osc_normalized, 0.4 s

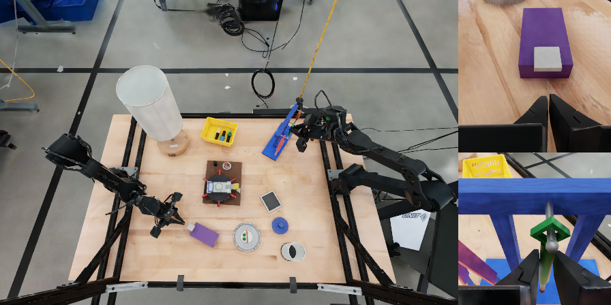R 213 -250 146, 46 71 -54, 84 -54 0, 10. L -149 200 32, -36 -73 -58, -90 44 1, 0. Camera -253 6 932, 41 1 -91, 1 -100 -1

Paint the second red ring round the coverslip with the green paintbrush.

[0.012, 0.017, -0.017, 0.000, -0.014, 0.007, 0.21, 0.000, 0.000, 0.000, 0.000, 0.000, 0.000, 1.00]
